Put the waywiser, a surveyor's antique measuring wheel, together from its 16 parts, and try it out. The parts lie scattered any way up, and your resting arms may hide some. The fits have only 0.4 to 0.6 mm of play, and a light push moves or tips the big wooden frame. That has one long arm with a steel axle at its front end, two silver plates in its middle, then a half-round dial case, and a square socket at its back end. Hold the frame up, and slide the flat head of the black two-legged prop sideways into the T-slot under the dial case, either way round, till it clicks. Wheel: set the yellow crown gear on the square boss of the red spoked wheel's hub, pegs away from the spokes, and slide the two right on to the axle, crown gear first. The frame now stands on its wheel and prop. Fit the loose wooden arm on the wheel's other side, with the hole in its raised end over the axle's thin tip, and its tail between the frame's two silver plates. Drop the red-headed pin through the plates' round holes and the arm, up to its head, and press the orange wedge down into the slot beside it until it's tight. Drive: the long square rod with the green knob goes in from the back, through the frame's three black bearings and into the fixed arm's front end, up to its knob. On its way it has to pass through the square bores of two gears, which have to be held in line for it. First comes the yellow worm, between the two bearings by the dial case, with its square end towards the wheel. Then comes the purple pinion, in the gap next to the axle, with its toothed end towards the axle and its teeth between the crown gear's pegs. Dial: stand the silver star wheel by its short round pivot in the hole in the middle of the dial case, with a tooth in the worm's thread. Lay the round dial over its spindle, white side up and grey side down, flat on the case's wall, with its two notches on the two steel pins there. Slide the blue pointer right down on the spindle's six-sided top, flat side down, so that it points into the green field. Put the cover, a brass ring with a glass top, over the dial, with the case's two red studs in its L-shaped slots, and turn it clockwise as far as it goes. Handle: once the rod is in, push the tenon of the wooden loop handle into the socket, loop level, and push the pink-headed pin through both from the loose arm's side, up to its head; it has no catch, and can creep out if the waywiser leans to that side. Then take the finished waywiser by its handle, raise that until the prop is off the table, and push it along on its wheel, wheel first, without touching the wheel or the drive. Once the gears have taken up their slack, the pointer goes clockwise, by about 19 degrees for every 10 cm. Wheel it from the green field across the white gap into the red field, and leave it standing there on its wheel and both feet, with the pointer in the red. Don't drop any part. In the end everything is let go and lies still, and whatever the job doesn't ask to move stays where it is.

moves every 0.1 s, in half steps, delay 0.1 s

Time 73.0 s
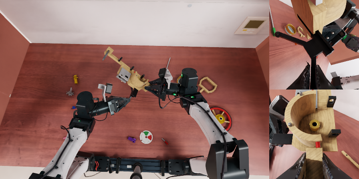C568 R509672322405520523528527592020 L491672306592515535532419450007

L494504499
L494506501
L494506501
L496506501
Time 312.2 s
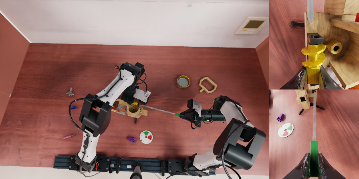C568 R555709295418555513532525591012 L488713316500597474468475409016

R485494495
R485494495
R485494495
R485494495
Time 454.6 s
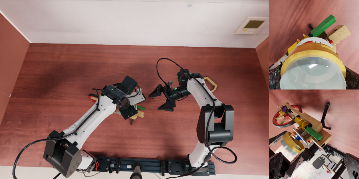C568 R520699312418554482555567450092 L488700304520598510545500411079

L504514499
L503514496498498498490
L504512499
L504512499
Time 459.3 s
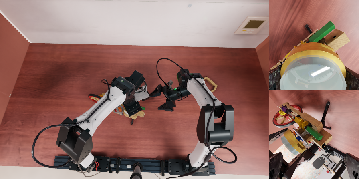C568 R520699312418554482555567450092 L491701306512599499545494411079

L487526496494500511490
L491518494496500510490
L491514494497500508490
L493514495497500506490
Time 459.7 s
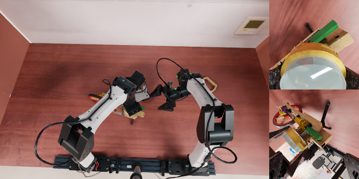C568 R520699312418554482555567450092 L491703306510599499545494411079

L490514496497500506490
L490514496497500506490
L490514496497500506490
L492514497497500506490
L492514497497500506490
L492514497497500506490
L492514497497500506490
L492514497497500506490
L491512494497500506490
L489510492497500508490
L486512489494498511490
L482516487494498513490
L482514487491498515490
L480514487491500515490
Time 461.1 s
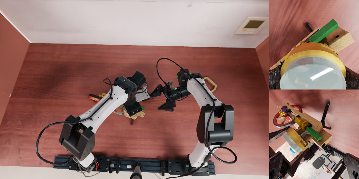C568 R520699312418554482555567450092 L491703306508600498545494411079

L482512489491500515490
L484512489492498511490
L486512489492498511490
L493508493495498505490
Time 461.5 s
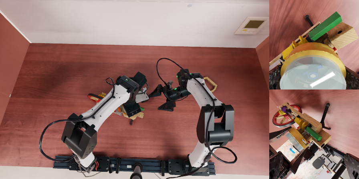C568 R520699312418554482555567450092 L488704304500600494545494411079

L497496495
L499494496
L499494496
L499494496
L499494496
L499494496
L498494498
L500494498
L500494498
L500494498
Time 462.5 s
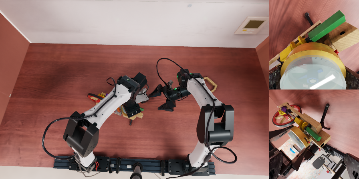C568 R520699312418554482555567450092 L488705304498600492545494411079

L500494498
L500494500
L500494498
L502494498
L502496500
L502496500
L502496500
L502496500
L502498502503502494490
L500502502503504492490
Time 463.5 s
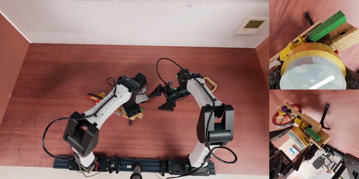C568 R520699312418554482555567450092 L487705303497600492546494411079

L502504502506506489490
L502506502506508487490
L502508502504508488490
L502510502504506488490
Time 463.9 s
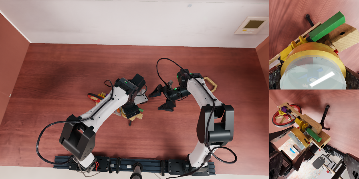C568 R520699312418554482555567450092 L487705303502600496544496411079

L504512503502504490490
L502514502501504492490
L502514502499504494490
L502516500497504495490
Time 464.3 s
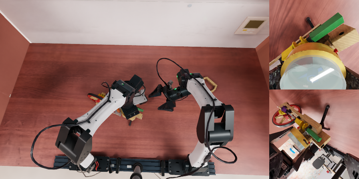C568 R520699312418554482555567450092 L487705303506600499544497410079

L502516500
L502516500
L502516500
L502516500
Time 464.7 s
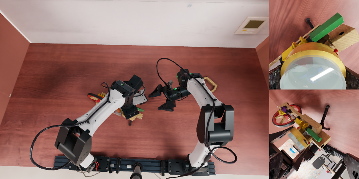C568 R520699312418554482555567450092 L487705303507600499542496410079

L502514502
L500510502
L500510502
L500510502
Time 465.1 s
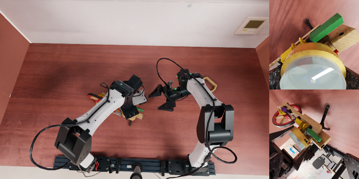C568 R520699312418554482555567450092 L487706303508600498542495410079

L500508502
L500504502
hold
hold
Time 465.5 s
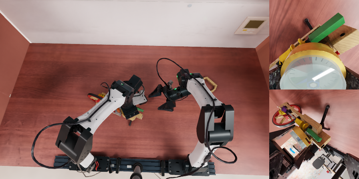C568 R520699312418554482555567450092 L487707303508600497542494410079

hold
L500500500502510500490
L502500498502520500490
L502502498504530501490
L502502498504536501490
L502502498504540501490
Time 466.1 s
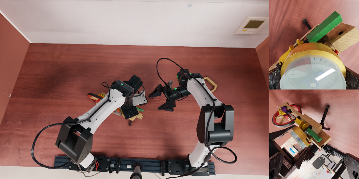C568 R520699312418554482555567450092 L487707303508600497534494406079

L503502496504542501490
L503502496504542501490
L502502498504542501490
L500502498504542501490
